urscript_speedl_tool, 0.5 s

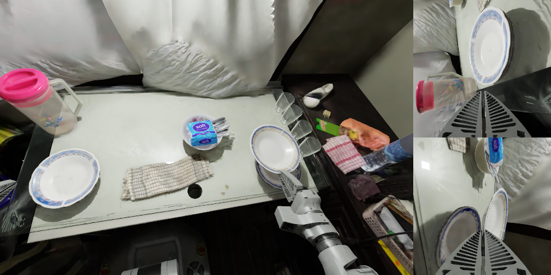R 364 585 209, -2 47 88, -7 -88 46, 3. L -529 636 148, 22 50 84, -12 87 -48, 3. Base. Camera 729, 12 86 50, 99 -14 0

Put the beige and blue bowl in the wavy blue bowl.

speedl(in_tool([-0.105, -0.068, -0.045, 0.09, -0.16, 0.02]), a=5) # right
rq_move(255) # right
speedl(in_tool([0.000, 0.000, 0.000, 0.00, 0.00, 0.00]), a=5) # left
rq_move(248) # left
set_base([0.000, 0.000, 0.000])
